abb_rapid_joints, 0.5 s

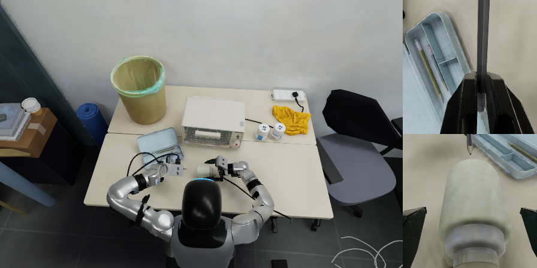R joints -51 -40 43 24 43 -3 61, 301 -11 60, 3 95 -31, 100 -3 -1, 75. L joints -97 86 -97 -30 -31 38 -22, 304 159 63, 48 -19 -86, -87 2 -49, 6. Camera -169 14 1106, 54 1 -84, 4 -100 2
T_ROB_R: MoveAbsJ [-51.4,-40.5,43.3,23.7,42.9,-3.3,60.9], vmax, fine, tool0;
T_ROB_R: g_MoveTo 75.1;
T_ROB_L: MoveAbsJ [-96.6,85.6,-97.2,-29.8,-30.8,37.8,-22.0], vmax, fine, tool0;
T_ROB_L: g_MoveTo 6.5;

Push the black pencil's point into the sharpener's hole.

T_ROB_R: MoveAbsJ [-51.4,-40.4,43.3,23.6,42.9,-3.2,60.9], vmax, fine, tool0;
T_ROB_R: g_MoveTo 2.4;
T_ROB_L: MoveAbsJ [-97.3,76.8,-94.6,-31.6,-36.1,47.6,-17.3], vmax, fine, tool0;
T_ROB_L: g_MoveTo 0.0;
